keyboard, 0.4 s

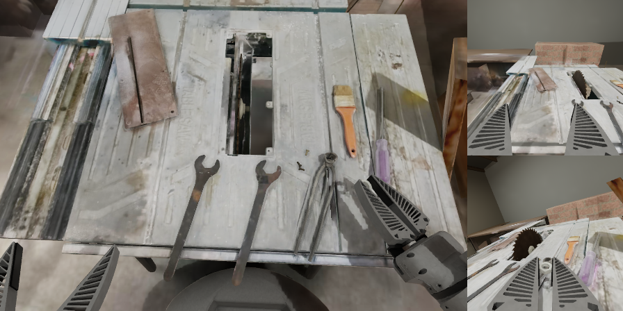R 235 484 144, -44 20 87, 88 27 39, 24. L -227 385 24, 2 39 92, 100 1 -3, 119. Camera 551, -1 92 39, 100 1 0

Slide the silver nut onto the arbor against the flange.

R> a28 r12 w23 k7 e10 j10 x12
